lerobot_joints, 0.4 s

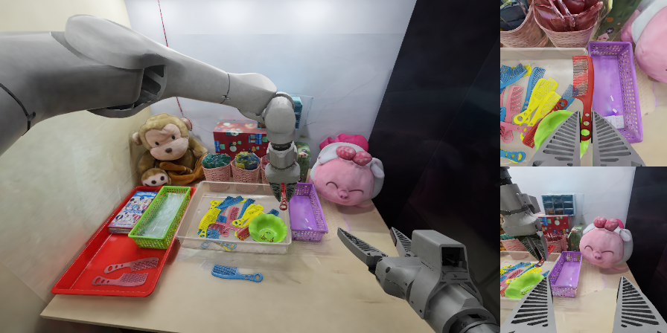R joints -143 5 8 -167 4 -24 8, 216 -256 205, 94 1 -35, 1 -100 0, 119. L joints -34 7 119 -72 -175 31 51, 420 -85 136, 20 -14 -97, -13 -99 11, 19. Base. Camera -116 24 608, 84 1 -54, 1 -100 0
{"right_j1.pos": -143.2, "right_j2.pos": 4.8, "right_j3.pos": 8.4, "right_j4.pos": -166.9, "right_j5.pos": 4.0, "right_j6.pos": -24.2, "right_j7.pos": 7.7, "right_grip.pos": 99, "left_j1.pos": -34.4, "left_j2.pos": 7.3, "left_j3.pos": 118.6, "left_j4.pos": -71.7, "left_j5.pos": -174.6, "left_j6.pos": 30.6, "left_j7.pos": 51.2, "left_grip.pos": 16, "forward.pos": 0.0, "left.pos": 0.0, "turn_left.pos": 0.0}

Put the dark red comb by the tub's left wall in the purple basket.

{"right_j1.pos": -143.2, "right_j2.pos": 4.8, "right_j3.pos": 8.4, "right_j4.pos": -166.9, "right_j5.pos": 4.0, "right_j6.pos": -24.2, "right_j7.pos": 7.7, "right_grip.pos": 99, "left_j1.pos": -26.2, "left_j2.pos": -7.1, "left_j3.pos": 112.3, "left_j4.pos": -57.8, "left_j5.pos": -171.4, "left_j6.pos": 26.7, "left_j7.pos": 58.4, "left_grip.pos": 12, "forward.pos": 0.0, "left.pos": 0.0, "turn_left.pos": 0.0}
